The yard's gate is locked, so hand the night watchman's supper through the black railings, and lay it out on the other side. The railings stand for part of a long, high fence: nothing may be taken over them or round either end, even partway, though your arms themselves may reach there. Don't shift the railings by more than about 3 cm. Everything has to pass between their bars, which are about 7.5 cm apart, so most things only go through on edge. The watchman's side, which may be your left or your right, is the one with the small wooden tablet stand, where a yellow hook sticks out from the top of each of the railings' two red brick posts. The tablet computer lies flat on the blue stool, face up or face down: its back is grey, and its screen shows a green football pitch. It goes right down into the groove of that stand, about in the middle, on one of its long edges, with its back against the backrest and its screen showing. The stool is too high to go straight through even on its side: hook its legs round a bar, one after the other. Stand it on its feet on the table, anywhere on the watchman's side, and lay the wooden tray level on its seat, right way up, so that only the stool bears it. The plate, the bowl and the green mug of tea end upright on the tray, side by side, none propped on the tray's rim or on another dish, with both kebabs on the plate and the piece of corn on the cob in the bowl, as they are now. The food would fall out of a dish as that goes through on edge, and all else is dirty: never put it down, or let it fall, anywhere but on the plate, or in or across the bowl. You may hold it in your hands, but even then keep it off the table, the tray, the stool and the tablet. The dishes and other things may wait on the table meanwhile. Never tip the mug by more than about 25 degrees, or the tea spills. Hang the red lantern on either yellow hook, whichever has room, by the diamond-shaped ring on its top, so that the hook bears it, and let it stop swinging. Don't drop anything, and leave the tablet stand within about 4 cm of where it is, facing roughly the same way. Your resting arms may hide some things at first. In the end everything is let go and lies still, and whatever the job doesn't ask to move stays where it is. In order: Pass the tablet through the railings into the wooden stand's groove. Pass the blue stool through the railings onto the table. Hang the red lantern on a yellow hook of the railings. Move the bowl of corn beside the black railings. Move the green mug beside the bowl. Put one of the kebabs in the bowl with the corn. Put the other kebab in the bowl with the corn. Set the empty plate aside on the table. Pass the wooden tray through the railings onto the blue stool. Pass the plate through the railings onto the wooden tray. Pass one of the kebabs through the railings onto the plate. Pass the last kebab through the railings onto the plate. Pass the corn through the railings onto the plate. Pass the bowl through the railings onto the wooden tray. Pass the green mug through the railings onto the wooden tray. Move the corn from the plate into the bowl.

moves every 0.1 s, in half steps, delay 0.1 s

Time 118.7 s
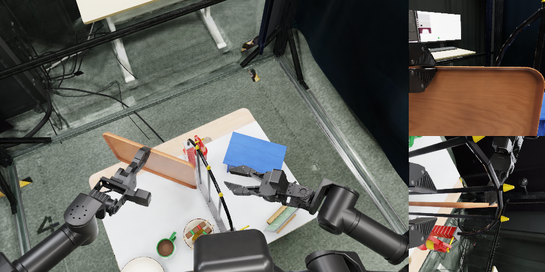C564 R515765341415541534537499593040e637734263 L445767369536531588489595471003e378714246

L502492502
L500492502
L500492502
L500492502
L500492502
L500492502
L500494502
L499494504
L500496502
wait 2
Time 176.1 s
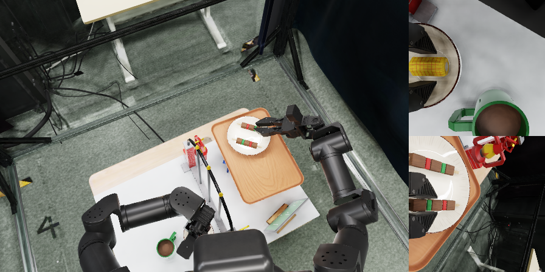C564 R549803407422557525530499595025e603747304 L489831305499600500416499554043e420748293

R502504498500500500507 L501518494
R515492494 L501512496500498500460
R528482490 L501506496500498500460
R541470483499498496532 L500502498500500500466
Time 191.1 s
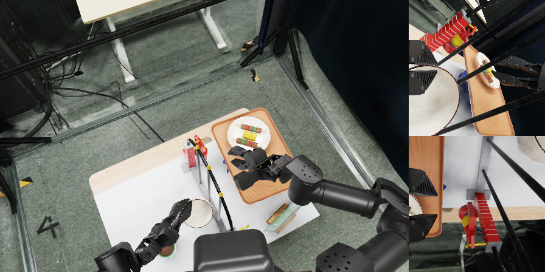C564 R521788369451575545469437571029e627728295 L480794330547531583566549444008e387739228

R479488459502520533500 L483448510534486500493
R479488459502520534500 L483448510534484502493
R481486461502520534500 L483444508536484503493
R483486461502518533500 L481442506536486503493
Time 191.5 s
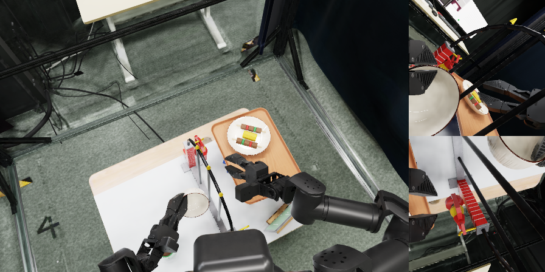C564 R517785361442560555496431572029e630731288 L476784332537509593570563466008e389741225

R485480462504518533500 L479442503536486503493
R487478460504518533500 L480440501536484501493
R487478460502518534500 L482438500534484500493
R489476462502520534500 L482438500534484502493
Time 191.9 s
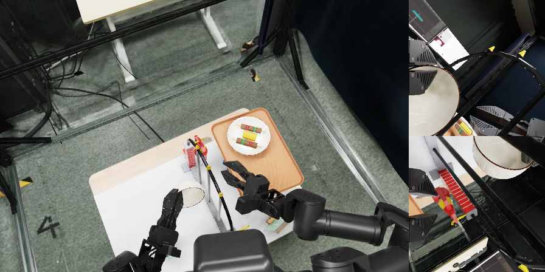C564 R514779355437543565523430568029e632734282 L472771333527485595571570491008e392745222

R493472463504520535500 L486446500530486502493
R489468460504518535500 L492454501526488501493
R493472465502516531500 L498468502518492500493
R494474471503514527500e492530469 L501482504512496500493
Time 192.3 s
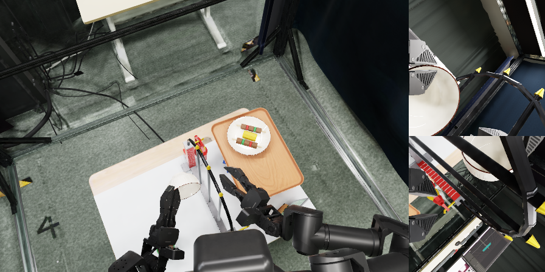C564 R513773349439525576548436560029e632738276 L470762333519467592570571512008e396749221

R497478479501512520500e491528473 L501488504508496499493
R498488486500508514500 L500490502
R497486492502506512500 L500492500
R499488494503506510500 L500494500
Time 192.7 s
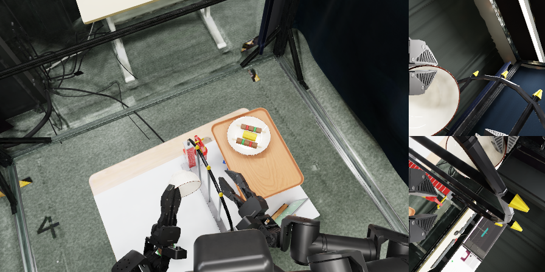C564 R512768345443516580560442555029e630742271 L470761333517463591569570516008e398752221

R499488492501506510500 L500494500
R499488492500506512500 L500494500
R497488494500506512500 L498492502
R496492497501506510500 L498492502
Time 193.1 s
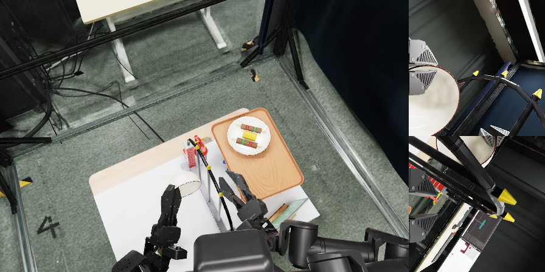C564 R512766344445511583567446551029e629744270 L470761333517463591569570516008e398752221

R496492501501506510500 L498494502
R496496501501504506500 L500494500
L500494500
L498494500
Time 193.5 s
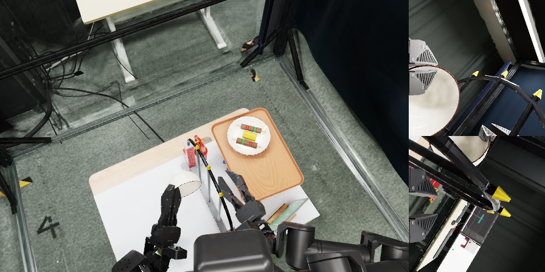C564 R512764344447507585571449549029e628747269 L470761333517463591569570516008e398752221

L498494500
L500494500
L500494500
L500496500
L500496500
L500496500
L500496500
L500496500
L500496502
L500496502
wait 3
L500502500504498503493
L500504500508494503493
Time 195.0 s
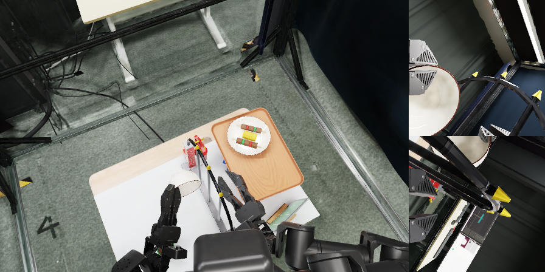C564 R512764344448507585571449548029e628747268 L470760333516462591569570517008e398752221

L509508505506494503493
L519510511504496503493
L532506516
L540506519
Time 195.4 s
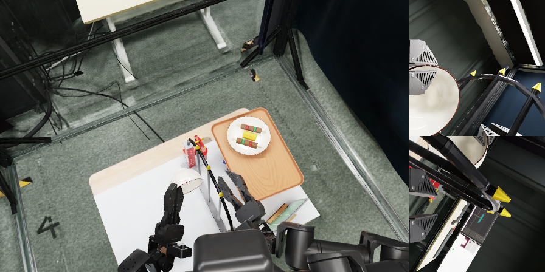C564 R512764344448507585571449548029e628747268 L473761334514458590567571522008e403757221

L544502520
L546502520
L546502520
L546502520
